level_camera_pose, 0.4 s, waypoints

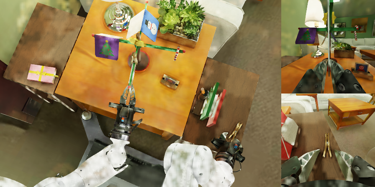R 389 1321 94, 41 71 58, 82 0 -58, 53. L -41 1222 302, 19 -6 98, 98 0 -19, 3. Camera 1336, 0 98 22, 100 0 0
R597830274541571558582500442053 L490806325519494598598500481003

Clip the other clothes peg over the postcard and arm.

R597831274541571558582500443000 L490806325519495598598500481000
